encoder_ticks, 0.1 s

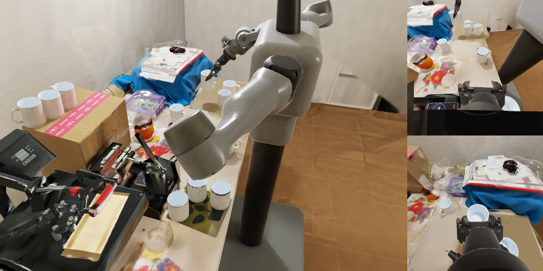R joints 34 -27 -88 120 82 -34 7, 377 -478 184, 60 3 -80, 4 -100 -1, 75. L joints 142 20 -69 -126 -34 13 27, 227 117 133, -7 -59 -80, -99 12 0, 88. Camera 7 920 918, 21 -75 -62, -96 -27 1
2435,1746,1051,3408,2978,1664,2122,75,3660,2278,1264,618,1659,2194,2359,88

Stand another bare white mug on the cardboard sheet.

2358,1751,1124,3302,2961,1695,2025,34,3694,2449,1212,665,1637,2165,2378,89
